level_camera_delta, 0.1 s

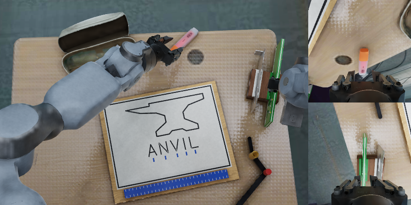R 338 1212 403, 7 95 31, -98 0 21, 22. L 65 1270 557, 49 70 52, -73 0 69, 41. Camera 1324, 0 96 29, 100 0 0

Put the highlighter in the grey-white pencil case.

R500500500500500500501 L499502499500500500501
